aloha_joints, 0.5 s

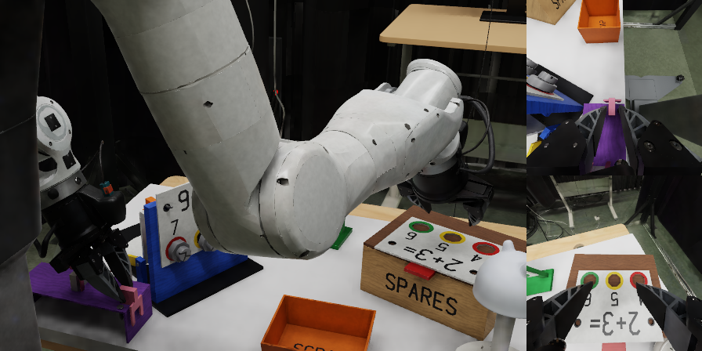R joints -80 -71 105 -80 18 58 -5, 488 -436 142, 54 -19 -82, -32 -95 0, 69. L joints 28 -55 32 -103 -47 27 1, 230 -14 77, 2 -47 -88, -100 -1 -1, 20. Camera -434 -465 611, 86 30 -42, 33 -94 0
[0.482, -0.963, 0.558, -1.801, -0.828, 0.465, 0.025, 0.25, -1.401, -1.243, 1.824, -1.394, 0.321, 1.008, -0.082, 0.87]

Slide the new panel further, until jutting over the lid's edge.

[0.377, -0.881, 0.512, -1.961, -0.847, 0.583, -0.029, 0.25, -1.401, -1.242, 1.824, -1.392, 0.322, 1.006, -0.082, 0.88]
